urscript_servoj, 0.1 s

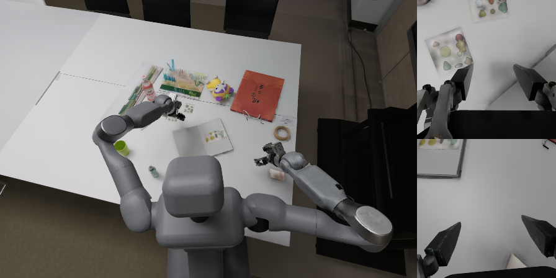R joints -12 -22 -39 132 86 -33 -2, 352 -329 115, 47 24 -85, 46 -89 0, 87. L joints -48 -67 105 -72 -128 40 -9, 656 145 68, 31 -15 -94, -42 -91 0, 59. Camera -139 -43 1278, 47 0 -88, -3 -100 -2
servoj([-0.2110, -0.3905, -0.6767, 2.3078, 1.5075, -0.5842, -0.0380]) # right
rq_move(2) # right
servoj([-0.8311, -1.1617, 1.8285, -1.2618, -2.2305, 0.6931, -0.1488]) # left
rq_move(85) # left

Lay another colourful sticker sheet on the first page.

rq_move(0) # right
servoj([-0.7987, -1.1315, 1.8393, -1.1491, -2.3637, 0.7039, -0.2500]) # left
rq_move(102) # left
